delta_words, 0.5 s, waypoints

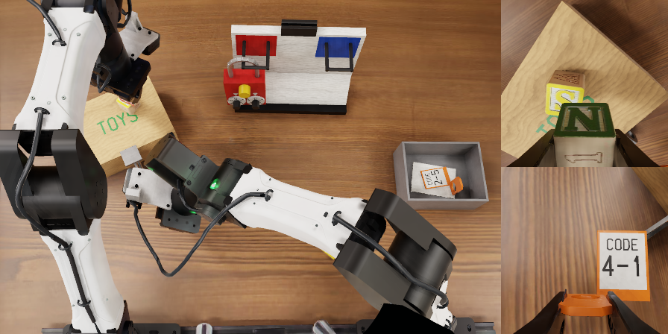R -159 821 213, -54 84 7, 13 0 99, 26. L -227 769 410, 0 100 1, 91 1 -42, 29. Camera 910, -1 94 33, 100 1 0

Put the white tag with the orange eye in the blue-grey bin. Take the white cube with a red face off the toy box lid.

R right 137 up 20 away 9 tipaway 1 tipright 1 close 12 L right 75 down 35 away 47 cw 23 close 11
